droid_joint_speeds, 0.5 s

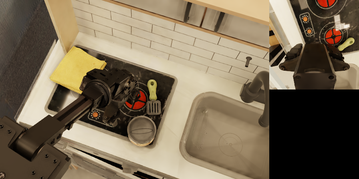R joints -9 7 32 1 49 -87, 268 -41 78, -1 0 -100, 97 -22 -1, 55. Camera 37 -173 878, 33 14 -93, 39 -92 0

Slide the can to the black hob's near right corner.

[0.00, 0.00, 0.00, 0.00, 0.01, -0.01, 0.01]
